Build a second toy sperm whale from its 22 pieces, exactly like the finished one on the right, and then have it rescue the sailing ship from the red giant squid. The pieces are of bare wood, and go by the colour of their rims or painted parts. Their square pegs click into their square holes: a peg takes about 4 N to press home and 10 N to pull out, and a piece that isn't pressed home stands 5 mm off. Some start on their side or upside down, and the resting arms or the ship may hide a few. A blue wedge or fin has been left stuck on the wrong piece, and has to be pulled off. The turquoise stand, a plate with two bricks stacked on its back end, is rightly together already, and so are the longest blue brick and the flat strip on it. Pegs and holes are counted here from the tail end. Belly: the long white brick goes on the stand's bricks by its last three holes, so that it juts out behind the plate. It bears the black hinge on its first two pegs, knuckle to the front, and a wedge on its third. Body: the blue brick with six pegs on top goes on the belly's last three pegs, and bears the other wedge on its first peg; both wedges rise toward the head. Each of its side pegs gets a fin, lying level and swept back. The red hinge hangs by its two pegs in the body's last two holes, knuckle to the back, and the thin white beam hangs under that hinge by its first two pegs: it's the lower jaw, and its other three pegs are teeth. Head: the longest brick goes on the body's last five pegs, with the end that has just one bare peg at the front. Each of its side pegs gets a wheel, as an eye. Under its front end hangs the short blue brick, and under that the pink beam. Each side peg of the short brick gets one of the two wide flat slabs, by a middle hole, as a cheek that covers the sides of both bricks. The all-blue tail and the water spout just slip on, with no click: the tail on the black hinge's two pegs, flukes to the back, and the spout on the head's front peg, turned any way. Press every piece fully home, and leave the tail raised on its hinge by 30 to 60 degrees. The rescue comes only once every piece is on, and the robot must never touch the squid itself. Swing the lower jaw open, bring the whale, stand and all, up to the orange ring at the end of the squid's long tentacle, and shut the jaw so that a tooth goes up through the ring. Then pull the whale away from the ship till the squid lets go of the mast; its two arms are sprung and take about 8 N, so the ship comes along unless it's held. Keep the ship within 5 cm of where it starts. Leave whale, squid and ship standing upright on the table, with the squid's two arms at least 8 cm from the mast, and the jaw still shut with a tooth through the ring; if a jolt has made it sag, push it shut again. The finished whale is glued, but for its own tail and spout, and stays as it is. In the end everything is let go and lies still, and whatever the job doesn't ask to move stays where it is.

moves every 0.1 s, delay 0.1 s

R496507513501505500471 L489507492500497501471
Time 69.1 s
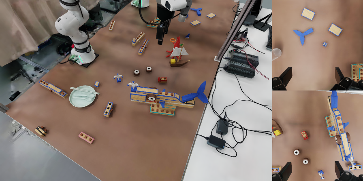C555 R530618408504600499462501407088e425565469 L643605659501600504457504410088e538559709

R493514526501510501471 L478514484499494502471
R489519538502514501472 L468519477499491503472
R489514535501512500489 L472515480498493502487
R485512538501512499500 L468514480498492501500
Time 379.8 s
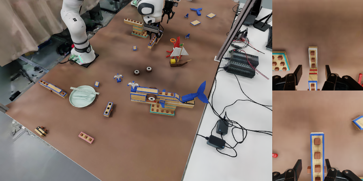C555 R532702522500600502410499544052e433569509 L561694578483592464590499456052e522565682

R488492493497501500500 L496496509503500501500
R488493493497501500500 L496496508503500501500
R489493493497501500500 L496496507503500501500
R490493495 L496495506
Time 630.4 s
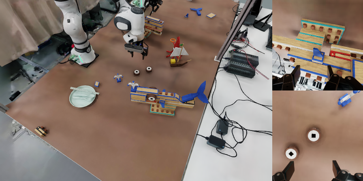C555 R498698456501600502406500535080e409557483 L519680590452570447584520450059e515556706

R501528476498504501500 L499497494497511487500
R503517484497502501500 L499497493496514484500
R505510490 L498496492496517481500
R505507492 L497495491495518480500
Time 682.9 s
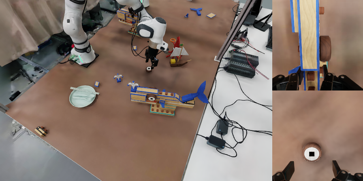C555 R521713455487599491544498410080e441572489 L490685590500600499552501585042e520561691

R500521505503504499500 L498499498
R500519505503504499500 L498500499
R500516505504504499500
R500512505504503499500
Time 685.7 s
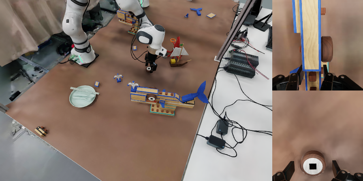C555 R520723456487599494541500409057e446577488 L489685589499600499552502585042e521561691

R500499500500500500460
R499500500500500500460
R500500500500500500460
R499500500500500500460
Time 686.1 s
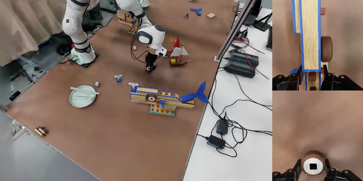C555 R520723456487599494541500409051e446577488 L489685590499600499552501585042e521561691

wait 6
R499477502
R498454504501501500490
R492437517506503499490
R486425530511505498490
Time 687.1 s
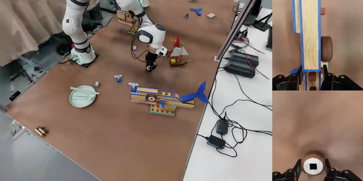C555 R520715458486599498539503408051e441573488 L489685590499600499552501585042e521561691

R479425544515507497490
R471430552518509497490
R467437557519509497490
R465442558520509497490
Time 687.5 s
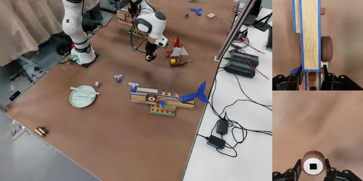C555 R517697469488598514532517407051e430565487 L489685590499600499552501585042e521561691

R466455555519508497490
R468466551518508497490
R470476544516508498490
R470486543515508498490
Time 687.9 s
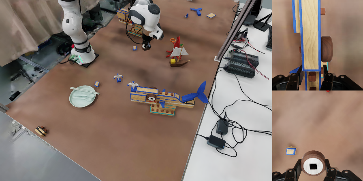C555 R509685487492593536524537410051e417559486 L489685590499600499552501585042e521561691

R471492544516508498490
R472495541515507498490
R472496542515508498490
R472495543515508498490
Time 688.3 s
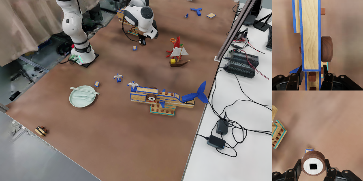C555 R504685498495586550518550416051e412557486 L489685590499600499552501585042e521561691

R473494541514508498490
R473494542514508498490
R472493544514508498490
R473494541514508498490
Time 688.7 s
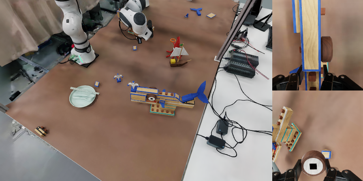C555 R498684512502575566512565425051e408556486 L489685590499600499552501585042e521561691

R472494542514508499490
R471495543515508499490
R472495541514507499490
R471495542514508499490
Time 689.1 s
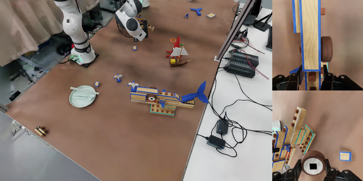C555 R494684523507565576508575435051e406556486 L489685590499600499552501585042e521561691

R471494543515508499490
R471494541514507499490
R470494542514507499490
R470495542515508499490
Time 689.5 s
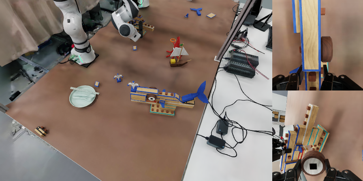C555 R488684535514551585504585447051e405556487 L489685590499600499552501585042e521561691

R471495540514507499490
R469496541514507500490
R469497542514507500490
R471499539514506501490
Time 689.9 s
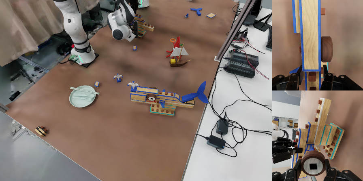C555 R483682548523536590503593462051e405556488 L489685590499600499552501585042e521561691

R469501540514506501490
R470504541515506501490
R471507539514505502490
R470512540514505502490
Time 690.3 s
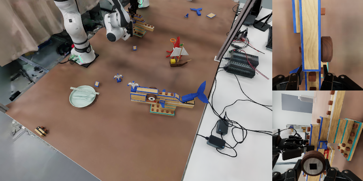C555 R477679561532518593502598481051e410557492 L489685590499600499552501585042e521561691

R471515540514505502490
R472516539513505502490
R476516528508503503490
R483516524505501504490
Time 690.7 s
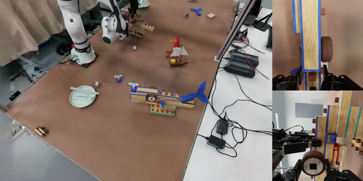C555 R472681571538505592502600494051e418560498 L489685590499600499552501585042e521561691

R490512521503500503490
R494508521503500503490
R495507522502499502490
R493508520502498503490
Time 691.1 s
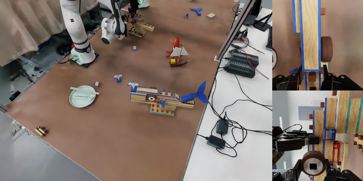C555 R472681576540502592502600497051e423563503 L489685590499600499552501585042e521561691

R492509518502498503490
R492509516501498503490
R492510515501498503490
R492509515501498503490
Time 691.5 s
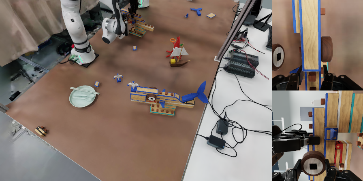C555 R473682579540501592502600498051e425564505 L489685590499600499552501585042e521561691

R492508514501498503490
R491508511501498503490
R490508508500498503490
R489508506500498503490
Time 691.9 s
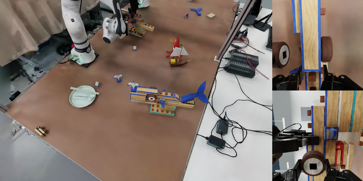C555 R474682581540499592502600500051e426565506 L489685590499600499552501585042e521561691

R489507505500498503490
R489506505500498503490
R489506505499498503490
R490506504
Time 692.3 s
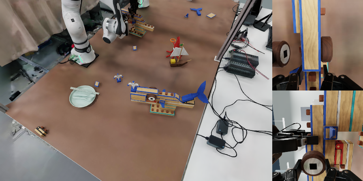C555 R472683582539500592501600500051e427565507 L489685590499600499552501585042e521561691

R493504502
R496503500
R498502498
R499500498
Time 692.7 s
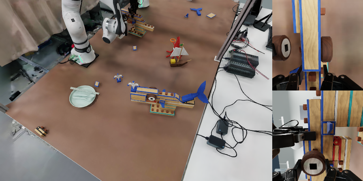C555 R471684583539501592501600499051e427566507 L489685590499600499552501585042e521561691

R499499498
R499499498
R499498499
R500497499
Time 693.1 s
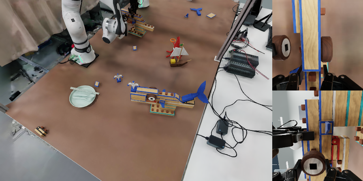C555 R471685583539501592499600499051e427566507 L489685590499600499552501585042e521561691

R500497499
R500497499
R504497504
R507497507501501499490
R510497510
R510497512
R510498512
R509500512
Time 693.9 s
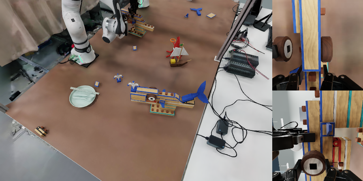C555 R473684584540500592500600500051e427566508 L489685590499600499552501585042e521561691

R509501512
R508502511
R507503510
R507503510
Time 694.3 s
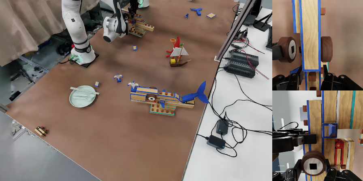C555 R474683586540500592500600500051e427566508 L489685590499600499552501585042e521561691

R507504509
R506504508
R505504507
R505504506
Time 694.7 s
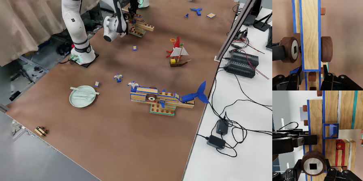C555 R474683587540500592500600500051e427566509 L489685590499600499552501585042e521561691

R505505506
R505505506
R504505505
R503505504
R501505502
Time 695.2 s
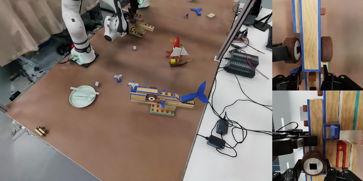C555 R475683588540500592500600500051e427566509 L489685590499600499552501585042e521561691

R501504501
R500502500
hold
hold
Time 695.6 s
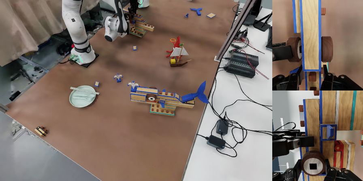C555 R475684588539501592500600500051e428567510 L489685590499600499552501585042e521561691

hold
R500499501500501500490
R501499502
R501499502
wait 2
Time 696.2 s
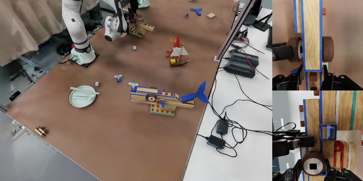C555 R476684589540500592499600500051e428567510 L489685590499600499552501585042e521561691

hold
R501499503
R502499504499500500490
R502499504
R502499503
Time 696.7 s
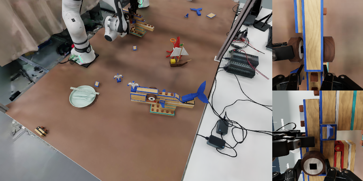C555 R476684590540501591499600500051e428567510 L489685590499600499552501585042e521561691

R502499502
R501499501
hold
hold
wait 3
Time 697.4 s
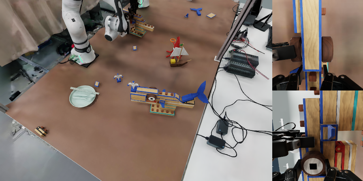C555 R476684590540501591500600499051e428567510 L489685590499600499552501585042e521561691

hold
hold
hold
hold
L501499500500500500460
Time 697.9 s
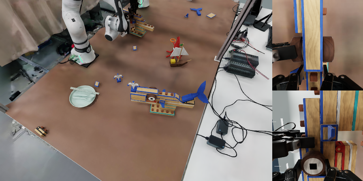C555 R476684590540501592500600499051e428567510 L489685590499600499552501585041e521561691

L501499500500500500460
L501499500500500500460
L500499499500500500468
L500500499500500500468
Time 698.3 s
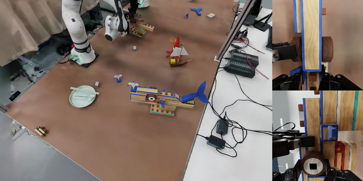C555 R476684590540501592499600499051e428567510 L489685590499600499552501585032e521561691

L500499499500500500468
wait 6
R500499500 L500503501
L501507502501500500490
L501507502
R502499503 L501507502
R503499506 L501507502
R504499507 L501507502
R506499509 L501507502
R507499511 L501507502
R507499512 L501507502
R506499510 L500507502
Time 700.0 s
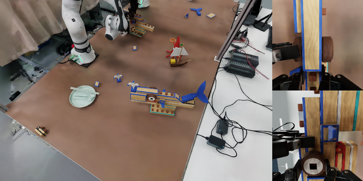C555 R477684591540502592499600498051e427567510 L489685590499600499552501585032e521561691

R506499510 L500507502
R506499510 L500507502
R506499510 L500507502
R506499510 L500507502
R506499510 L500507502
R506499510 L500507502
R506499510 L500507502
R503500505 L500504501
R499500499 L500500500
R499500499
R499500499
R499500499500500500520 L500500500500500500517
R499500499500500500520 L500500500500500500517
R499500499500500500520 L500500500500500500517
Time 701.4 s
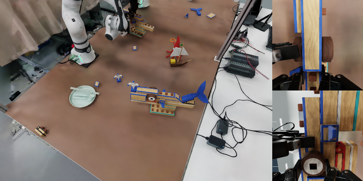C555 R477684591540502592499600498057e427567510 L489685590499600500552501585038e521561691

R499499500500500500514 L500500500500500500512
L498499499
L497499499
L497499499
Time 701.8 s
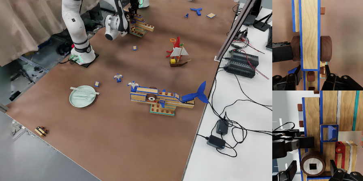C555 R477684591540502592499600498071e427567510 L490685590499600500552500585049e521561691

L497499499
L498499499
L498499499
hold
R493499486 L500484499
R488498473 L500470499
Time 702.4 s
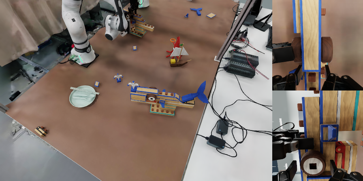C555 R476685590540503591499600498071e427566510 L489684589499600500553501585049e520560691

R482498460 L501456501
R483495463 L505460503
R488490465499500502500 L522467512499492497500
R492487469496501506500 L534477519499484497500
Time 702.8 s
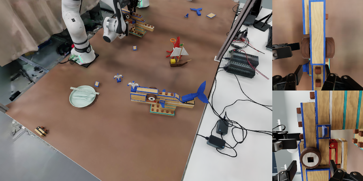C555 R473686581541505591495600496071e424564507 L488674588497600500550502587049e516559696

R500484479492501511500 L546490525500478498500
R506481487489501515500 L555500529500475497500
R506479493492501512500 L547504526500480497500
R506477499491500512489 L546507526500479497510
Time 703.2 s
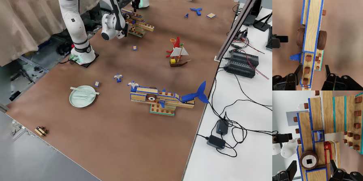C555 R475685577542519589482598487071e414559501 L499673593497600500535501594049e511557702

R507481503490500513489 L545508525499477497510
R505489503492500511489 L537507520498480497509
R510488506490500511500 L541507521498478497500
R512489506488499513500 L544508522498475497500
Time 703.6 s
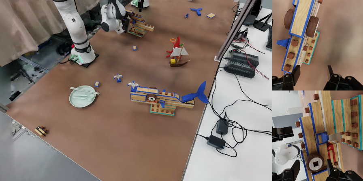C555 R477681577541535584467592478060e400555496 L509675598497600501516499599059e509557705

R511492506489498511500 L537506520498479497500
R514489508487496508500 L541506521498477497500
R515490507484495507500 L543507523498475497500
R513494506486495505500 L537505520498479497500
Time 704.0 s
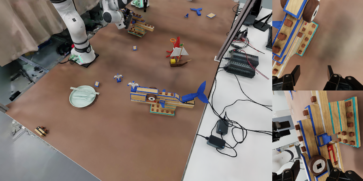C555 R480679577535549580458585467060e396555494 L517678602497600502499498600059e507556707

R514493507484494502500 L541506522498478497500
R513494507482491501500 L544506523497476497500
R511496505485492500500 L537505520497479497500
R513495506484492500500 L540506523498477497500
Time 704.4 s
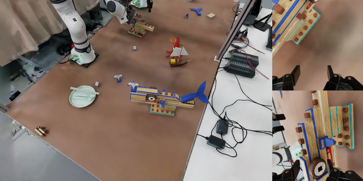C555 R483677578529564571458576450060e394555495 L529680607497600501479498598059e507556708

R513496506482491499500 L542506524498475497500
R511498505484492500500 L536504521498479498500
R512497507483491499500 L540504523498477498500
R513499507482490500500 L542504524498475498500
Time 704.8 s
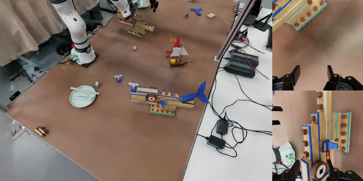C555 R485675579525573563462567437060e394555495 L537682610497600501464498593059e507556709

R511501505485492500500 L535503521498479497500
R513501506484493501500 L538503523498478497500
R514502504481492502500 L541503524498475497500
R513504502484494502500 L534502522498479497500
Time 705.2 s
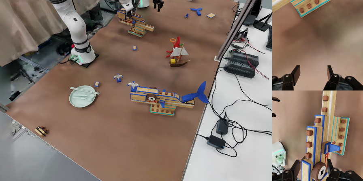C555 R488672580522584550467554423060e393555495 L548684615497600501444498583059e509556709

R516503503483496505500 L539501524498478497500
R518504502480498508500 L542500525499476497500
R516506501484499509500 L534499522499479497500
R520505501483503510500 L538499524499478497500
